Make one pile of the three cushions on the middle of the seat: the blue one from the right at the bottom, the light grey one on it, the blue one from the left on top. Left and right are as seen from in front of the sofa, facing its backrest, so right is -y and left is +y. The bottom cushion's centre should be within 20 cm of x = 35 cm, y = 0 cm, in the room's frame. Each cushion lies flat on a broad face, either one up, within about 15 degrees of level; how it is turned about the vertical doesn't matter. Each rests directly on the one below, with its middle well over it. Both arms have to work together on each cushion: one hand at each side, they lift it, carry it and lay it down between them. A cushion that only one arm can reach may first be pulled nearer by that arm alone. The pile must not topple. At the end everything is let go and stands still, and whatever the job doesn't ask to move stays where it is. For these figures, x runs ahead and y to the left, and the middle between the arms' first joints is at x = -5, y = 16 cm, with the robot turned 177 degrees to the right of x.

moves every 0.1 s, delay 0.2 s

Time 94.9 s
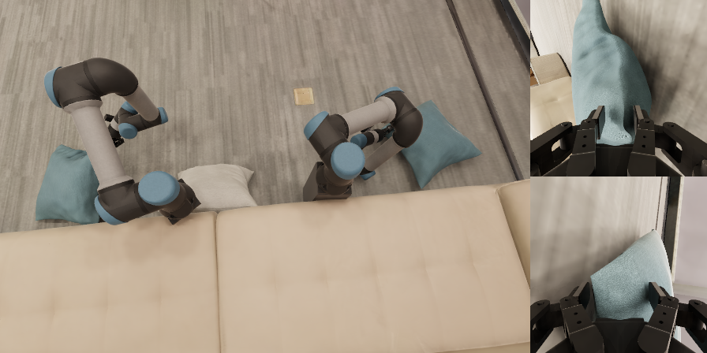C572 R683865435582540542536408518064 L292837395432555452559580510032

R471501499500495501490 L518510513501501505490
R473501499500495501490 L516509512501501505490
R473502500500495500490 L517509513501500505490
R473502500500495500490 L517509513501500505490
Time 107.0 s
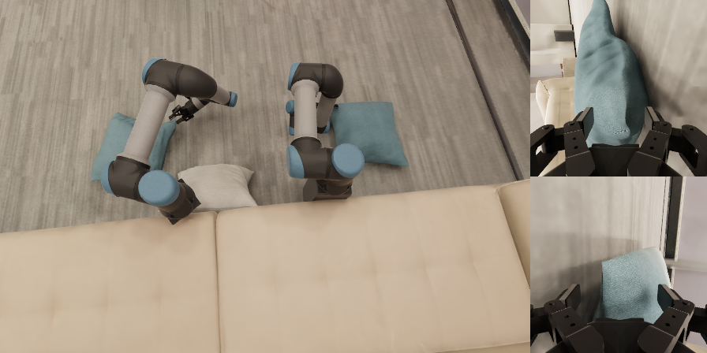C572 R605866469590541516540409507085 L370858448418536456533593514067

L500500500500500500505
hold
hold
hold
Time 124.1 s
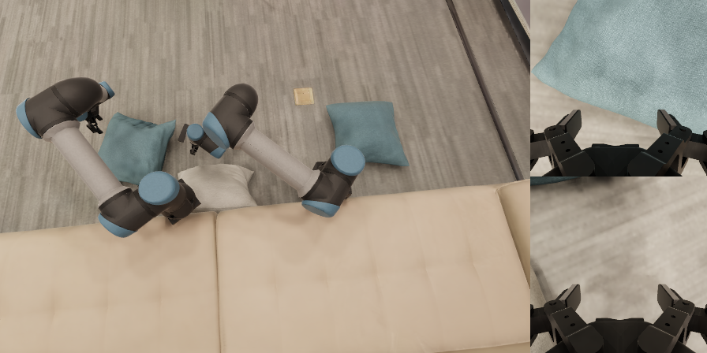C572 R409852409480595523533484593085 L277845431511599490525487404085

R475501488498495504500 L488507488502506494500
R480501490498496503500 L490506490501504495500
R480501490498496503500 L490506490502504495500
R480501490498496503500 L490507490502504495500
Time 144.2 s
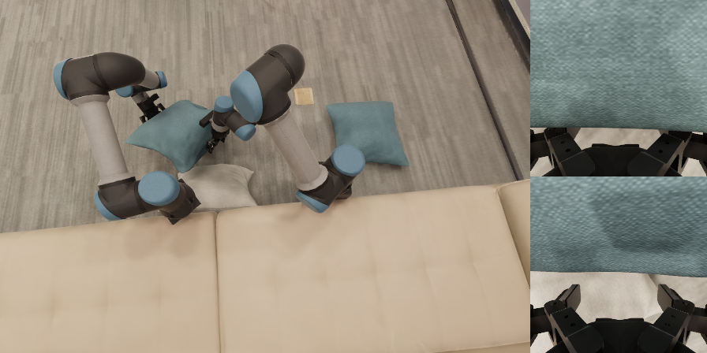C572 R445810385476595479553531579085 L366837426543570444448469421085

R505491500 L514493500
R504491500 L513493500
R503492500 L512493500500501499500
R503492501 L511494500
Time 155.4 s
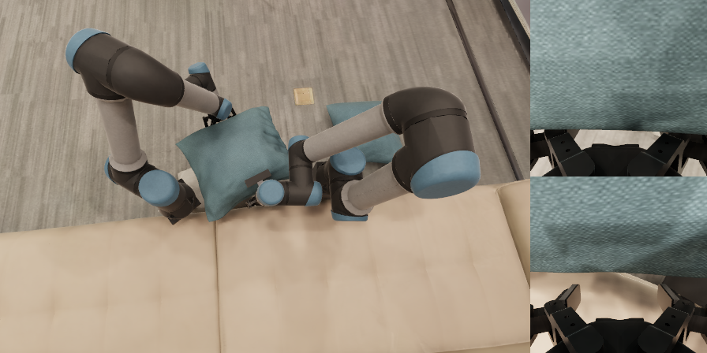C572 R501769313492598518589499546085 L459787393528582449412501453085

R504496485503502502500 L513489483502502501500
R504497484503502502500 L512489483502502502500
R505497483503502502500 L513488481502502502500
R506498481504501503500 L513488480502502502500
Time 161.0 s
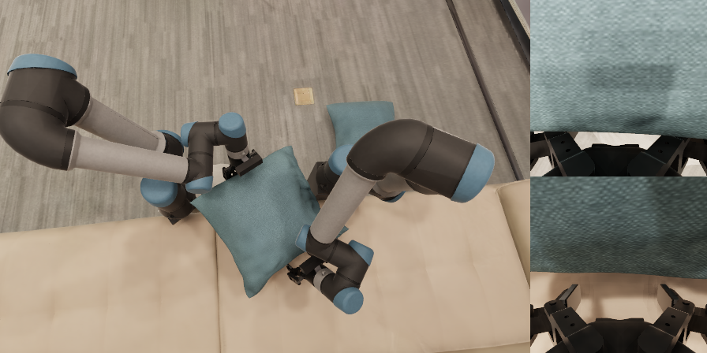C572 R533773256460582540581511558085 L482756331505597476420490441085

R506500489503496503500 L500494476501497501500
R506500489503495503500 L499494474501496501500
R507500488503495503500 L499494473501496501500
R507501488503495503500 L499494473501496502500
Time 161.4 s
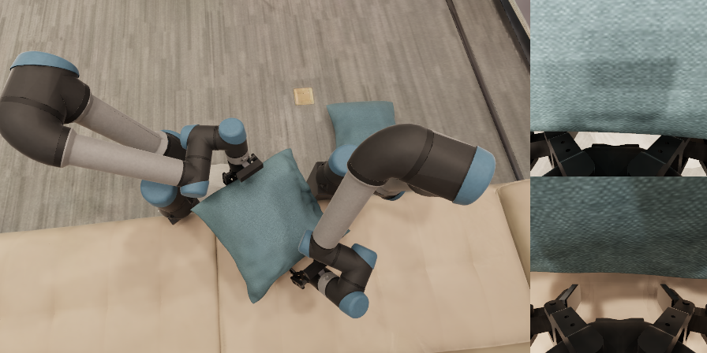C572 R535774254458581540579511561085 L482755327504597478422489439085

R507501488502495503500 L499494472501496502500
R507501488502495503500 L499494472501495502500
R505500491502496502500 L499495478501497501500
R505500491502496502500 L499496478501496501500
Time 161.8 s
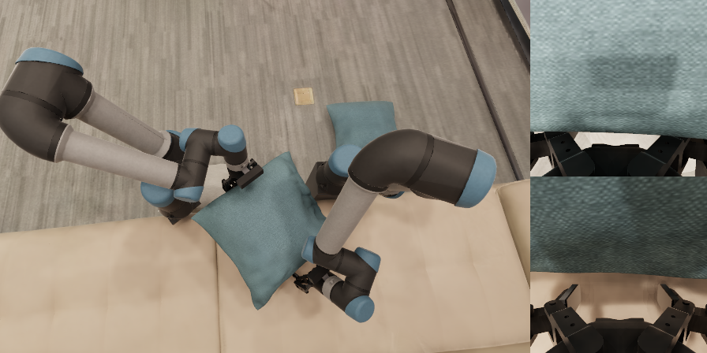C572 R538774250454580539576512564085 L481753320503598479425489435085

R504500492502495502500 L498496478501496501500
R505500491502495502500 L498496476501496501500
R505500490503494502500 L497496474501496501500
R505499490503494502500 L497495473501496501500
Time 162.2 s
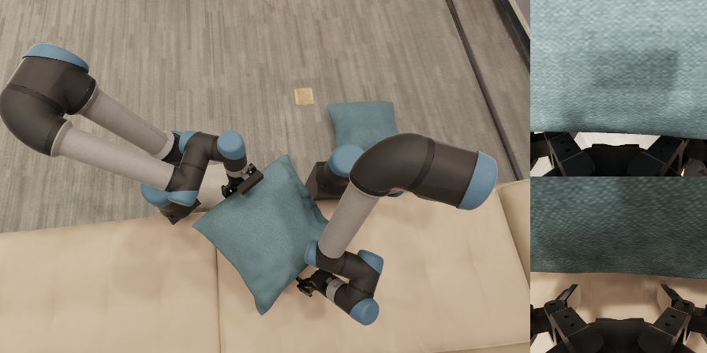C572 R539774248453579539574512566085 L481752316503598480427489432085

R505499489503494502500 L497495473501495500500
R505499489503494502500 L498495473501495500500
R504500490502495502500 L498496475501495500500
R504500491502495502500 L498496475501496500500
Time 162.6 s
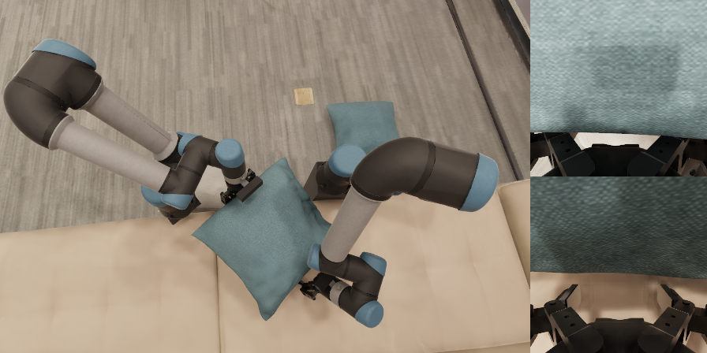C572 R541775245450578537570511570085 L480751310503598482430489429085

R503499491502495502500 L497497475501496500500
R503499491502494502500 L496497474501495500500
R503499491503494502500 L496497474501495500500
R503499490503494502500 L496497473501495500500
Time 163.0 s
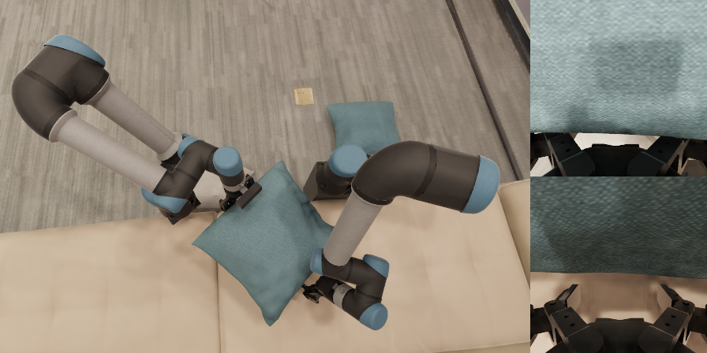C572 R543775243448577536567511573085 L479750304503599483433490426085

R503499490503494502500 L496497473501495500500
R503499490503494502500 L496497473501495500500
R502499491502495502500 L497497476501496500500
R501498492502495501500 L496497477501496500500
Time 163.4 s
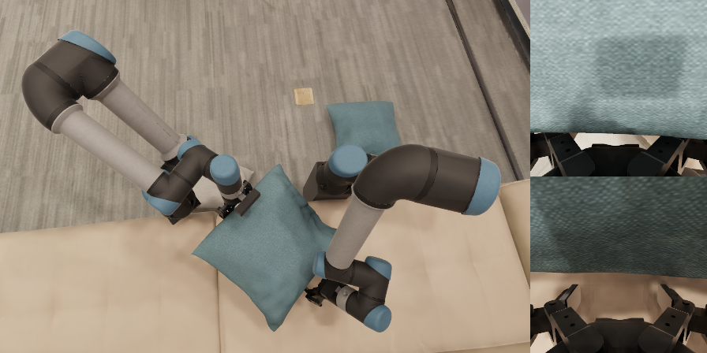C572 R544775241446577535564510576085 L478749299504599484437490423085

R501498492502494501500 L496497477501496500500
R501498492502494501500 L496497476501495500500
R500498492502494501500 L496497475501495499500
R500498491502494501500 L496496474501495499500
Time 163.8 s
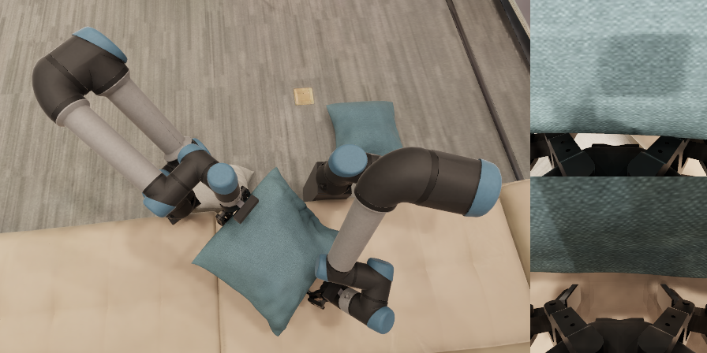C572 R545775239445576534561509579085 L476749294503599486440491421085

R500498491502494501500 L496496474502495499500
R500498491502494501500 L496496474502495499500
R500498492502494501500 L497496476501495499500
R499498492502494501500 L497496476501495499500
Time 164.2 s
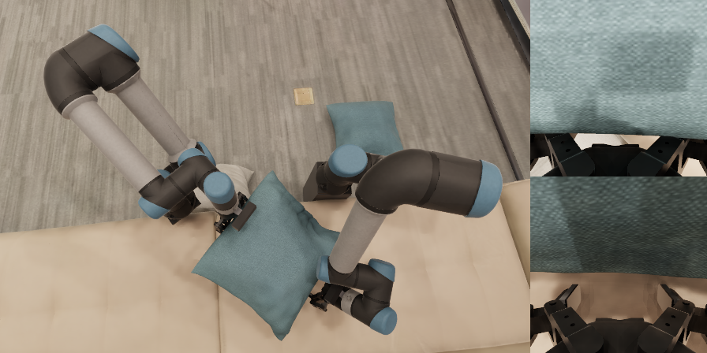C572 R546775237443576532557508582085 L475748288504599488444492418085

R499497492502494501500 L496496476501495498500
R498497492502494501500 L496497475501495498500
R498497492502494501500 L495497474501495498500
R498497492502494501500 L495497474501495498500
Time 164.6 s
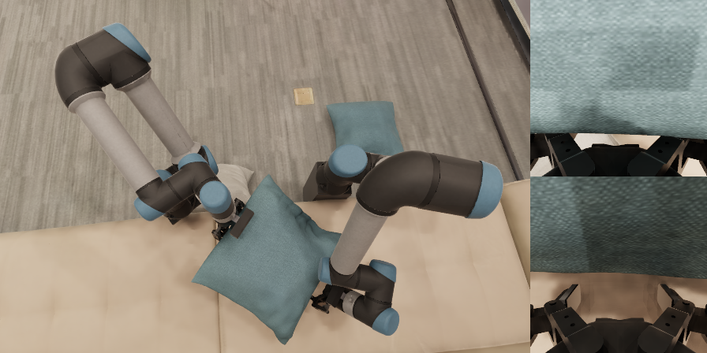C572 R547775235442576530553507585085 L473748283505599489447493415085

R498497492502494501500 L495497474501494498500
R497497492502494501500 L495496474501494498500
R497497491502494501500 L495497474501494498500
R497497492502494501500 L495497474501494498500
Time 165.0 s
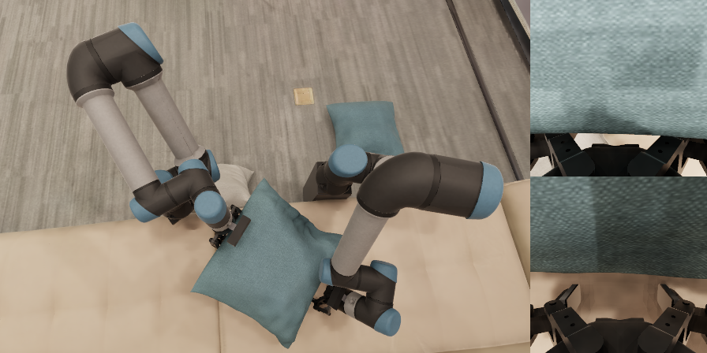C572 R547775234441576528549505587085 L471747277506599491451495413085

R496497492502494501500 L494498475501495498500
R496497492502494501500 L494498475501495498500
R495497492502494501500 L493498475502495498500
R495497492502494501500 L493498475502495498500
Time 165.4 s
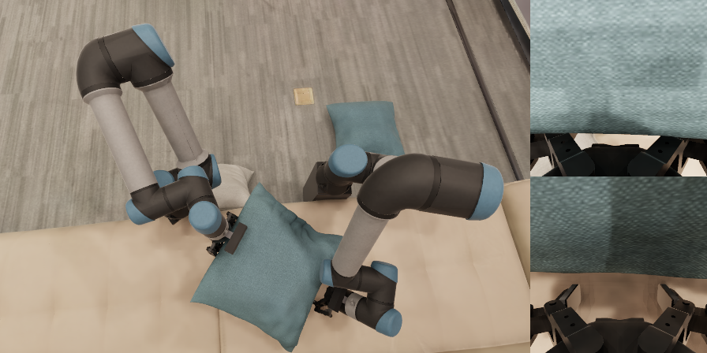C572 R547775232440576527545504589085 L469747272507599492455496411085

R494496492502494500500 L493499476502494498500
R494496492502494500500 L493499476502494498500
R494496492502494500500 L493499476501494498500
R495497494501496501500 L495499481501495498500
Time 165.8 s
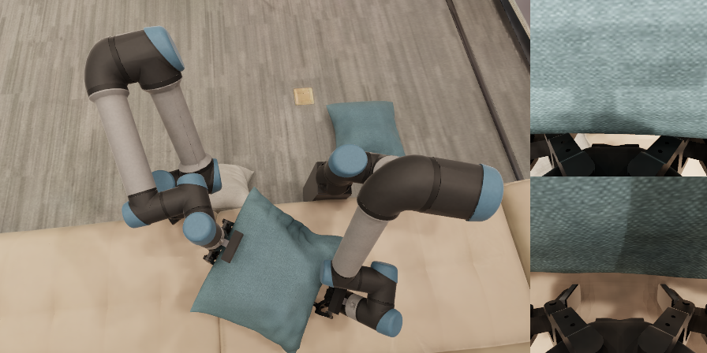C572 R547775231440576525540502591085 L467747266508599494459498409085

R494497494501496501500 L494500481501496498500
R493496494501496501500 L494500481501496498500
R492496494501495500500 L493500479501495497500
R491496494501495500500 L492500478501495497500
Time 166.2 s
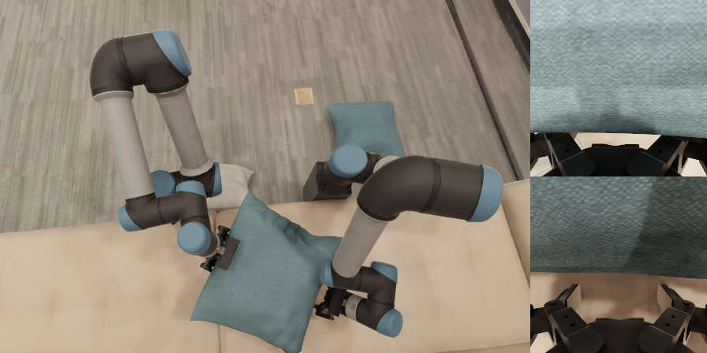C572 R547775229439576524537501593085 L465747262509600496463499407085

R490496494502495500500 L491501477501494497500
R490497495502495500500 L491501477501494497500
R491497495502495500500 L491501477501494497500
R491497495502494500500 L491501477501494497500
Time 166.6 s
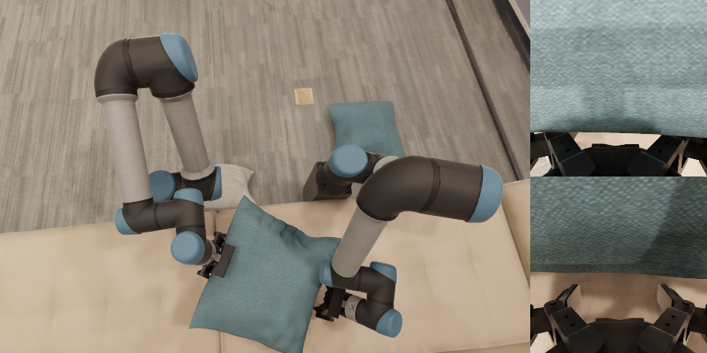C572 R546775228439576522533500594085 L462747257510599497467501406085

R492497496501495500500 L493500481501496498500
R491497497501495500500 L493501482501496498500
R490497497501496499500 L492501482501496498500
R489497497501496499500 L491502481501495497500
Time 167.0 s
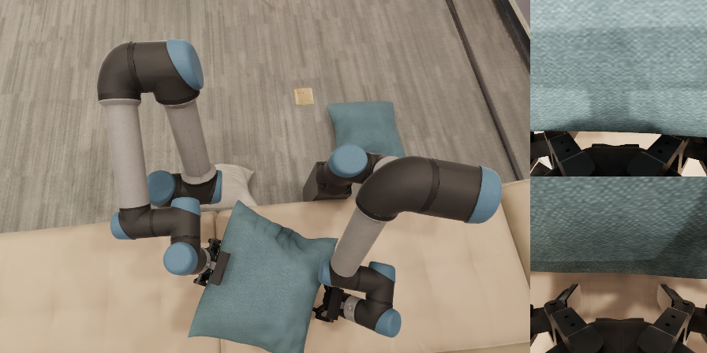C572 R545774227439576520528498596085 L459748252512599499471502404085

R488497497501495499500 L490503480501495497500
R487496496501495499500 L489503479501495497500
R487496496501495499500 L489503479501495497500
R487496496501495499500 L489503479501494497500
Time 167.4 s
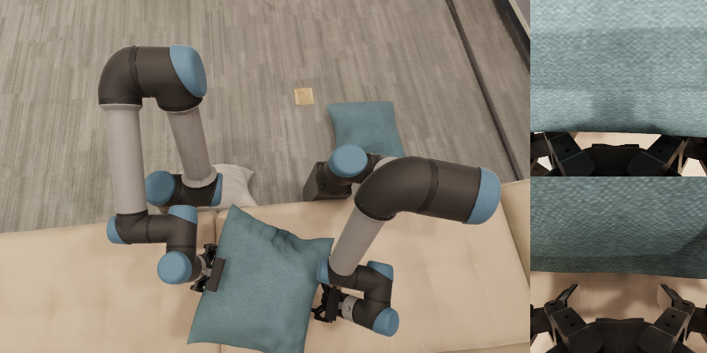C572 R543775227439577518525496597085 L457749248513599501475504403085

R487495496501495499500 L489503479501494497500
R489495497501496499500 L491502483501495497500
R488495497501496499500 L491503484501496497500
R487495497501496499500 L490504484501496497500
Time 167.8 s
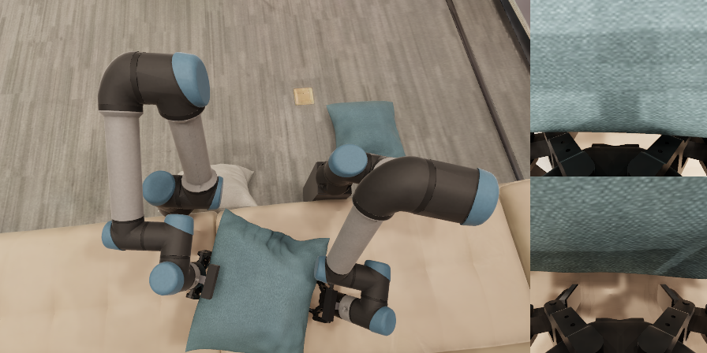C572 R541775226439578517521495598085 L454749243514599502479505402085

R486495497501496499500 L489504483501496497500
R485495497500495499500 L488505482501495497500
R484495497500495499500 L487505482501495496500
R484494497500495499500 L487505482501495496500
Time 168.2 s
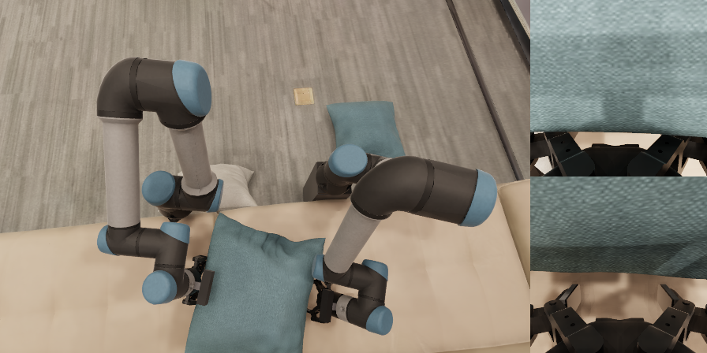C572 R539774226440579516517493598085 L450751239516599504483507402085

R484494497500495498500 L486506482501495496500
R484494497500495498500 L486506482501495496500
R486494498500496499500 L490505485500496497500
R485494498500496499500 L489505486500496497500
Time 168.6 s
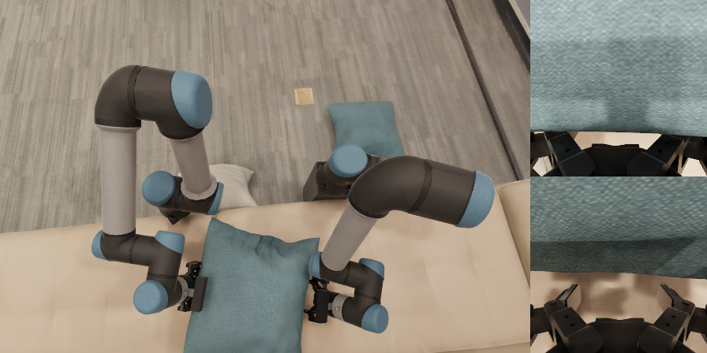C572 R536774226441580513512492599085 L447752235518598506487508401085

R484495498500496499500 L489505486500496497500
R483495498500496499500 L487506486500495497500
R482494498500496498500 L486507485500495496500
R481494499500496498500 L485507485501495496500
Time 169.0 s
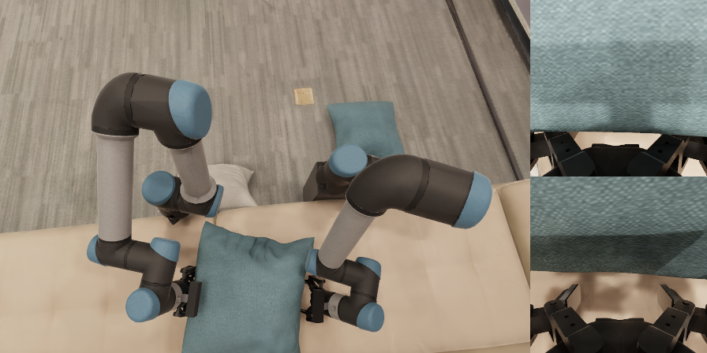C572 R533774226442581512508491599085 L443753231520598507491508401085

R481494499500496498500 L485508485501495496500
R480494499500496498500 L485508485501495496500
R480494498500495498500 L485508485501495496500
R483494498500496499500 L488506488500496497500
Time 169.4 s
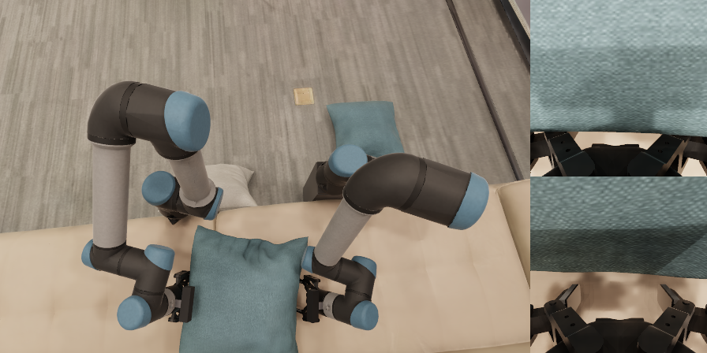C572 R530774226444582510504490599085 L439755228522597508495509401085

R483494498499496499500 L488507489500496497500
R482494499499497498500 L487507489500496496500
R481495499499496498500 L486508489500496496500
R479495499499496498500 L485509488500496496500
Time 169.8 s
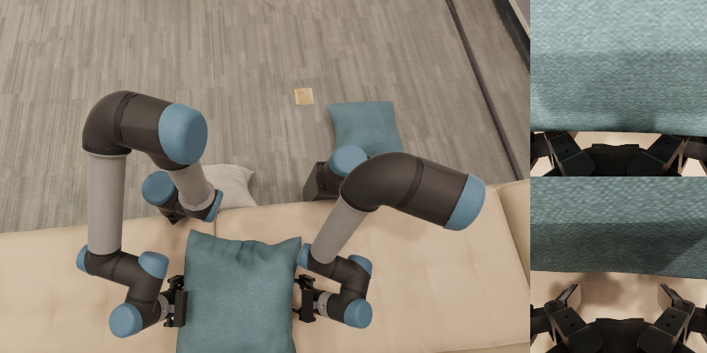C572 R527774226445583509501490599085 L435757225523597509499510400085

R478495499499496498500 L484509488500496496500
R478494499499496498500 L484509487500496496500
R478494500499496498500 L484510487500495496500
R478494500499496498500 L484510487500495496500
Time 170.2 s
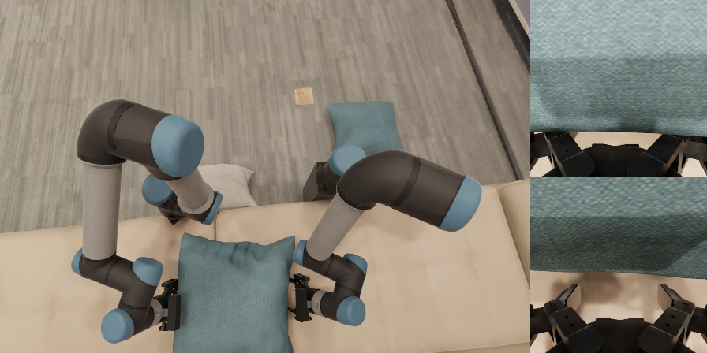C572 R523774226447585507497490599085 L432759222525596510502510400085

R481494499499497498500 L487508490500496496500
R481494499499497498500 L487508491500496496500
R480495499499497498500 L487508491500497496500
R478495500498496498500 L485509491500496496500
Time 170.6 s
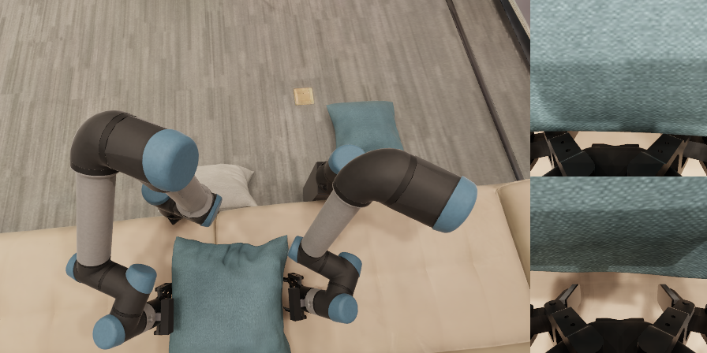C572 R519773227449586505493490599085 L427761219528595511506510401085

R477495500498496498500 L484510490500496496500
R476495500498496498500 L483510490499496496500
R476494500498496498500 L483511490499496496500
R476494500498496498500 L483511490499496496500
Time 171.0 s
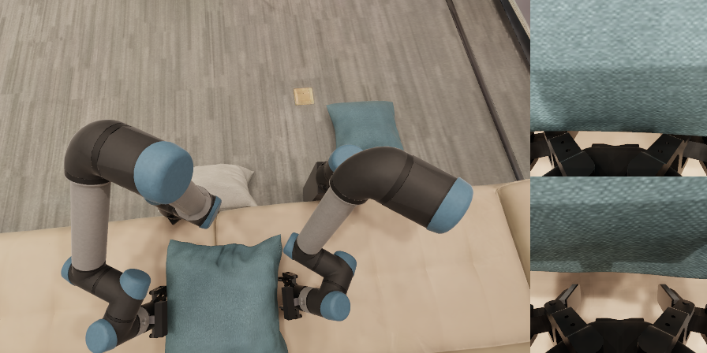C572 R515773227451587504490491599085 L423763217530595512509509401085

R476494500498496498500 L483511490499496495500
R479494500499497499500 L487509492500496496500
R479495500498497498500 L487509492500496496500
R478495500498497498500 L487509492499496496500
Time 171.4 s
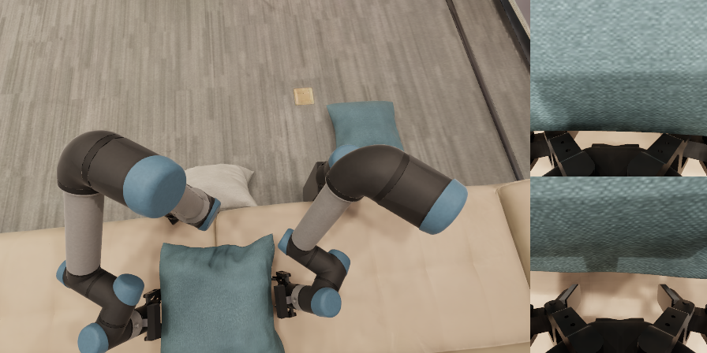C572 R510773228454589501487492599085 L419765214532594512513508401085

R476495500498496498500 L485510492499496496500
R475495499497496498500 L484510491499496496500
R474495499497496498500 L483511491499496496500
R473494499497496498500 L483511491499496495500
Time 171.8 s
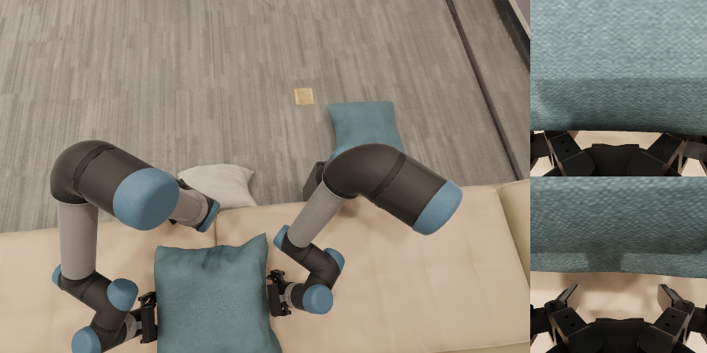C572 R506774229456590499483493598085 L415768212534593512517507402085

R474494499497496498500 L483511491499496495500
R474494499497496498500 L484510491499496495500
R477494499498497498500 L486509493499497496500
R482498498498498499500 L490510495499498497500
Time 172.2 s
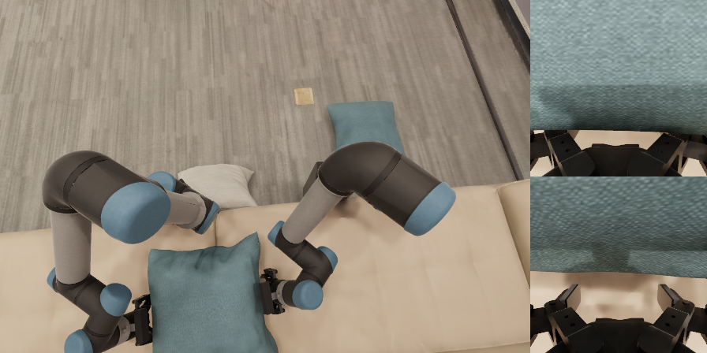C572 R501774229459591497480495598085 L410770210537592513521505402085

R487502497 L494512498
R491505497 L498513499
R493508497 L500514500
R494508497 L501513501
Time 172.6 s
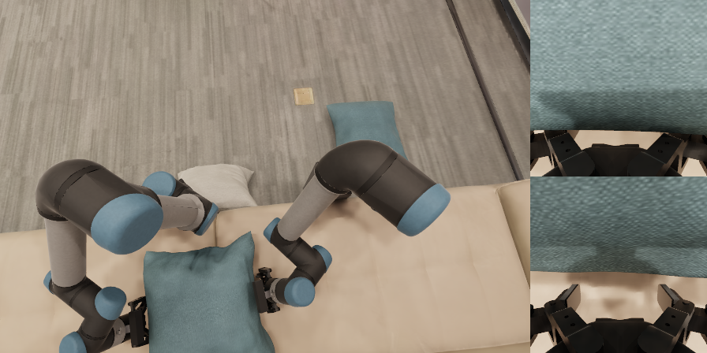C572 R498774230461592495478496597085 L407773208538592513522504403085

R495508497 L502513502
R495508498 L502512503
R496508498 L503511503
R496507498 L503511503
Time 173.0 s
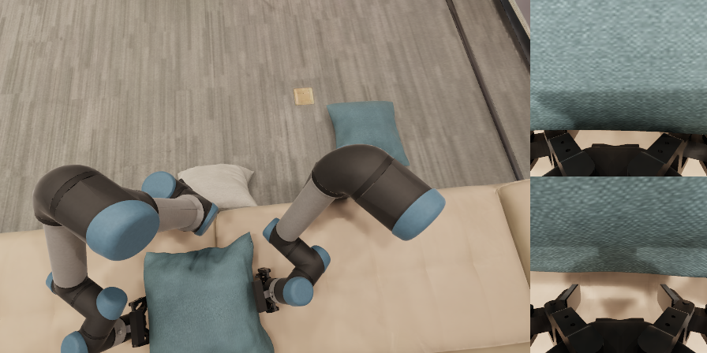C572 R497777229461592495478496597085 L407776208538592512522504403085

R496506499 L503510503
R496506499 L503509503
R496505499 L503508503
R496504499 L503507503
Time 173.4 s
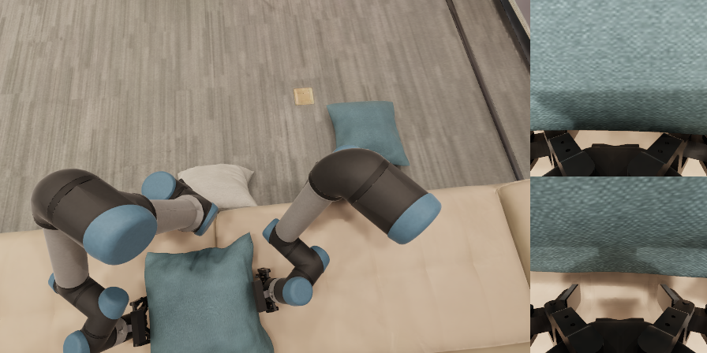C572 R497778229461592495478496597085 L407777208538592512522504403085

R497504499 L503507504
R497503499 L503506504
R497503499 L504506504
R497503499 L504506504
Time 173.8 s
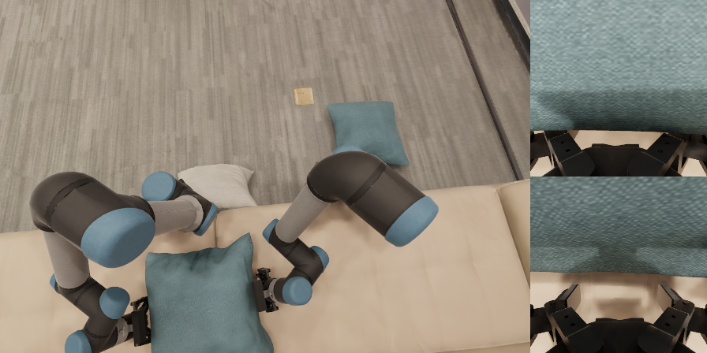C572 R497780229461592494478496597085 L407779208538592512522504403085

R497503499 L503506503
R497503498 L503506503
R497503498 L503506503
R497503498 L503506503
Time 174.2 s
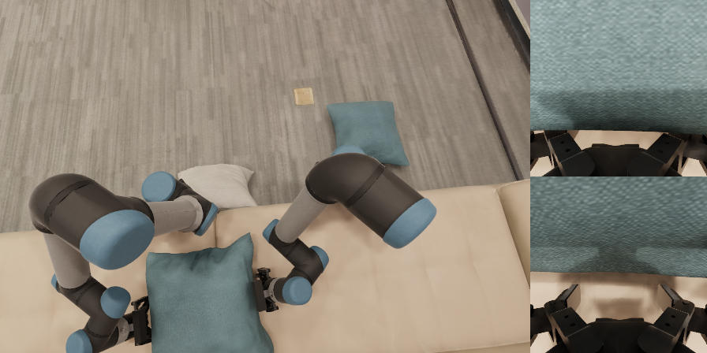C572 R497781229461592495478496597085 L407780208538592512522504403085

R497503499 L504505504
R497502499 L504505504
R497502499 L504505504
R497501498 L503504503
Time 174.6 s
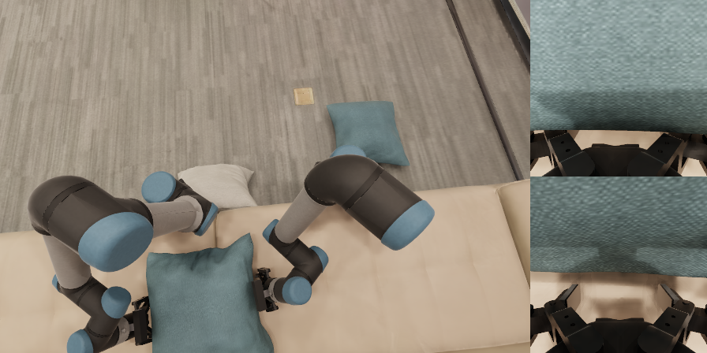C572 R497782229461592495478496597085 L407781208538592512522504403085

R496500498 L503503503
R496499498 L503502503
R496499498 L503502503
R496498498 L503501503
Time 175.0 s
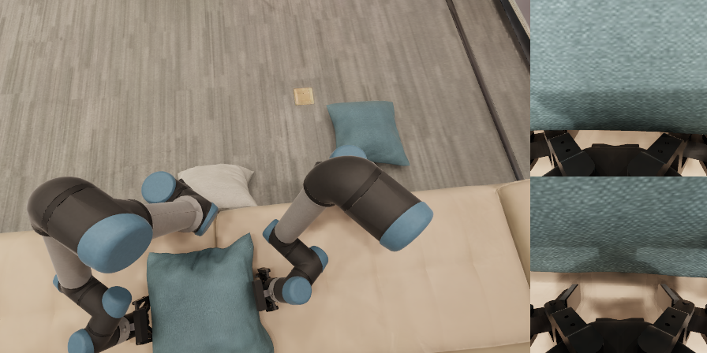C572 R497783229461592495478496597085 L407782208538592512522504403085

R496498498 L503501503
R496498498 L503501503
R496498498 L503501503
R496498498 L503501503
R496498498 L503501503
R496498498 L503501503
R496498498 L503501503
R496498498 L503501503
R502500500 L498503502
R507502501 L492505500
R508502501 L492505500
R513501502 L487503498
R517500503 L483501497
R520499504 L480499496
R522497504 L477498495
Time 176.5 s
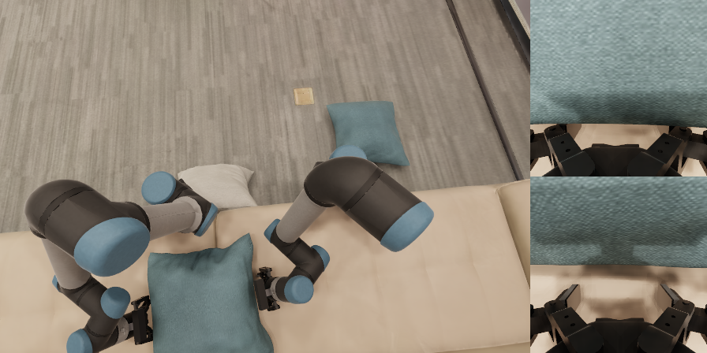C572 R499783230460592494478497598085 L405783208539591513523504403085

R524496504 L476497495
R522496503 L477497495
R517496504 L481493499500501502500
R513495506500499499500 L485488503500501503500
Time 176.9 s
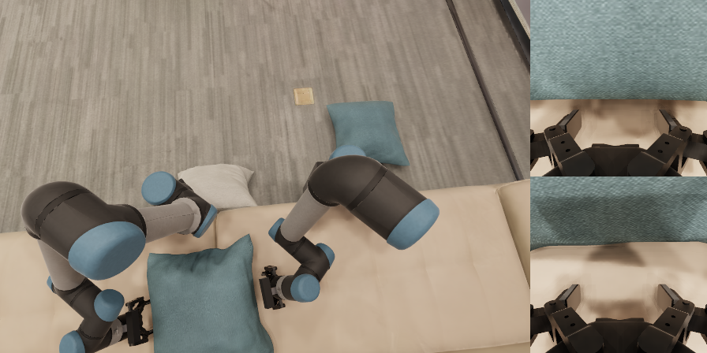C572 R505783231460592495478496598085 L400782207539591513523504403085

R509495507 L488484506500501504500
R507494508500499498500 L489480508499502505500
R505494508 L490478509499502506500
R504495509500500497500 L491478510499502506500
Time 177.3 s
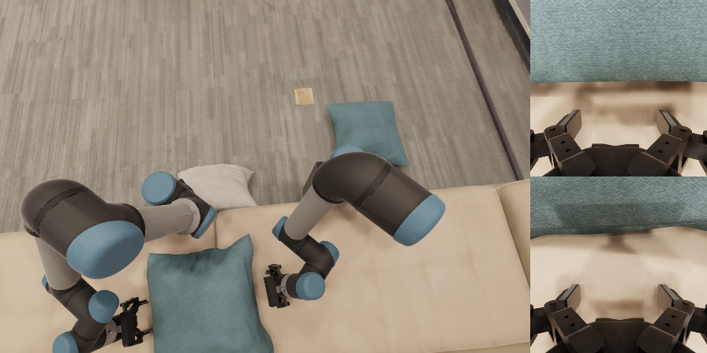C572 R507782233461592495478496598085 L396780207537592513522504403085

R504495509 L491477511500502506500
R504495509500500497500 L492477511500502506500
R503496507 L494482510500502505500
R503495507 L495482511500502505500
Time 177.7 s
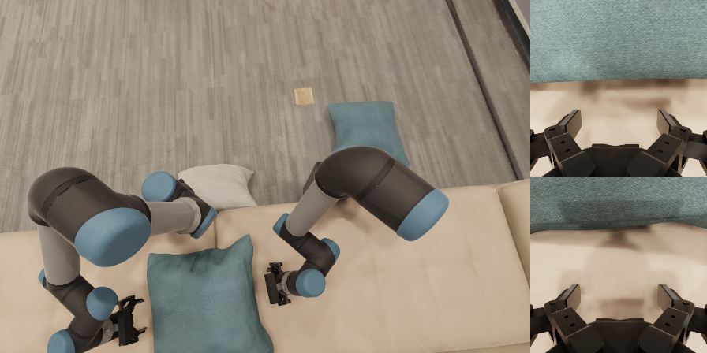C572 R508781235463593495478497598085 L394775209532594512521505402085

R503495508500499497500 L497482512499502505500
R503495509 L497481513499502506500
R503494510500499497500 L498480514499502506500
R504494510500500497500 L498479514499503507500
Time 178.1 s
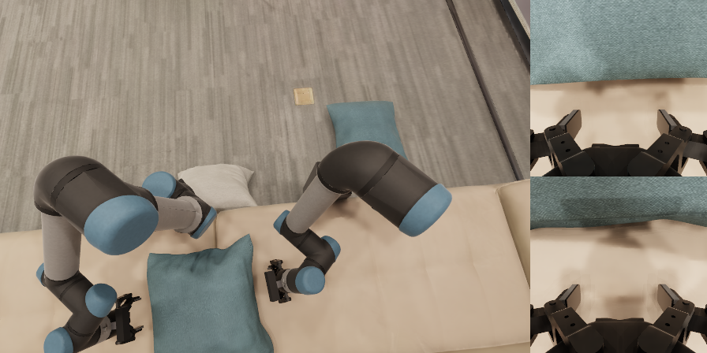C572 R509780237465593495478497598085 L393770211528595511519506402085

R504494510500500497500 L498479515499503507500
R504494510500500497500 L498479515499503507500
R504494510500500497500 L499479515499502506500
R503495508 L499483512499502505500
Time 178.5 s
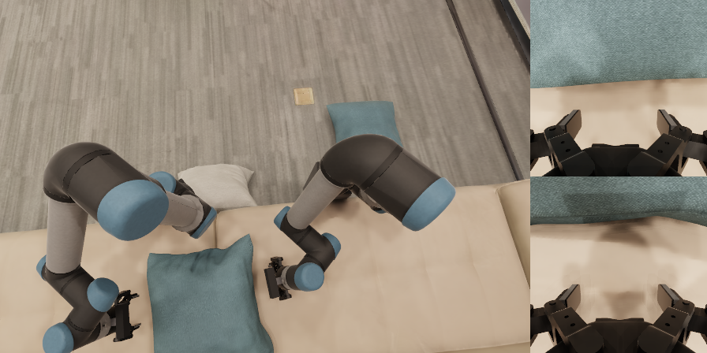C572 R510779239467594495478498598085 L393766214523597510517506402085

R503496508 L501484512499502505500
R503496508500499498500 L502486512499502505500
R503496508 L504487513499502505500
R503496508500499497500 L505488513499502505500
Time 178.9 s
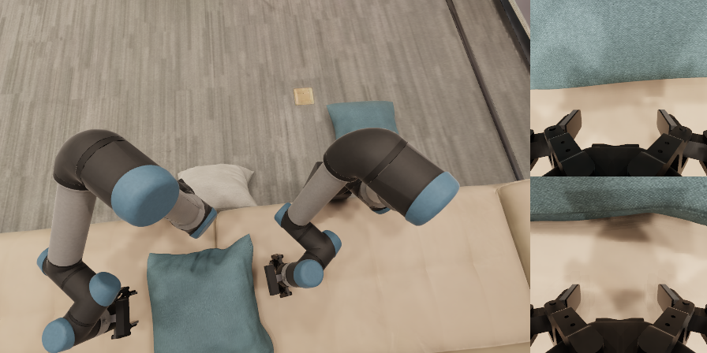C572 R511778242469595495478498598085 L392761217519598509515506401085

R502496507 L505489512500502504500
R502496507 L505490511500501504500
R502497506 L504491510500501503500
R502497505500500498500 L504491510499501503500
